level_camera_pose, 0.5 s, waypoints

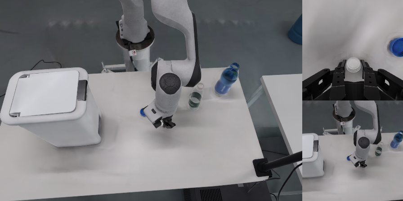R 62 846 341, -1 100 0, -58 -1 81, 28. Camera 881, 1 88 47, 100 -1 0
R516711335499600500442499581028

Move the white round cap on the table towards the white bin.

R515714333500600501442499582052
